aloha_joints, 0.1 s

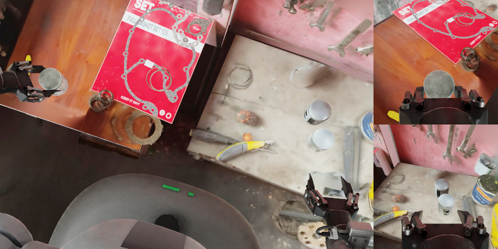R joints -8 -11 -75 135 74 -1 25, 326 -303 201, 67 18 -72, 25 -97 0, 71. L joints 107 -27 -55 -102 -26 21 45, 341 400 134, 39 -40 -83, -72 -70 0, 55. Camera 167 -20 1273, 16 6 -99, 33 -94 0
[1.870, -0.472, -0.957, -1.781, -0.458, 0.371, 0.785, 0.57, -0.140, -0.191, -1.311, 2.350, 1.293, -0.021, 0.431, 0.73]

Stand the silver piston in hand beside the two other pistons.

[1.874, -0.477, -0.969, -1.789, -0.459, 0.379, 0.785, 0.15, -0.140, -0.191, -1.311, 2.350, 1.293, -0.021, 0.431, 0.75]
